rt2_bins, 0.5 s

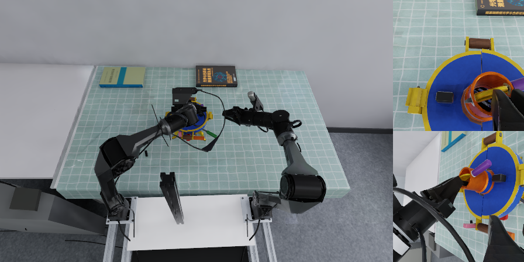R 312 -150 270, 46 75 -48, 6 -56 -82, 25. L 378 7 240, 71 -1 -70, -1 -100 0, 10. Camera -194 -8 968, 52 -2 -85, -1 -100 2

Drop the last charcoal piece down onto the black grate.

0 128 128 128 128 128 128 190 128 128 128 130 130 129 192
